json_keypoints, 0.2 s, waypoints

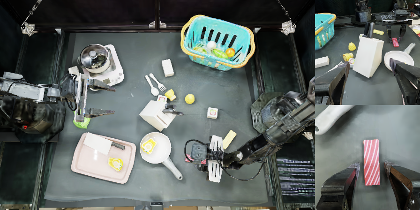R -160 -150 14, 8 49 -87, 99 -16 -1, 41. L 9 149 189, -2 -97 -22, -100 3 -5, 68. Camera -261 -1 903, 33 0 -94, 0 -100 0
{"right": {"points": [-169.5, -209.4, 117.8, -190.4, -145.1, 14.2, -130.5, -154.9, 13.8]}, "left": {"points": [11.3, 266.1, 215.5, -35.2, 150.6, 186.5, 52.8, 147.7, 190.8]}}

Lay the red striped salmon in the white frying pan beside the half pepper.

{"right": {"points": [-169.3, -209.3, 117.9, -170.1, -148.4, 14.1, -150.3, -151.7, 13.9]}, "left": {"points": [11.3, 266.0, 215.6, -35.2, 150.6, 186.6, 52.8, 147.6, 190.9]}}
